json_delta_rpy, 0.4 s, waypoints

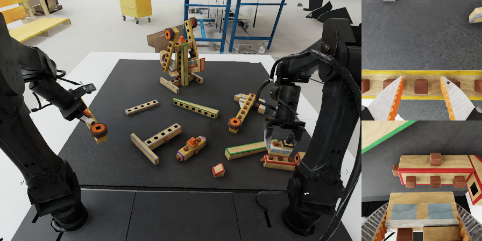R 220 -311 87, -50 8 -86, -14 -99 -1, 63. L 309 337 129, 35 -30 -89, -78 -62 -10, 41. Camera -218 11 557, 77 0 -64, 1 -100 1

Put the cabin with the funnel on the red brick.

{"right": {"position": {"x": -2.2, "y": -0.5, "z": -11.7}, "rotation": {"roll": -0.4, "pitch": 0.2, "yaw": -0.5}, "grip": 0.57}, "left": {"position": {"x": 0.1, "y": -0.2, "z": -0.2}, "rotation": {"roll": -0.1, "pitch": 0.0, "yaw": -0.1}, "grip": 0.50}}
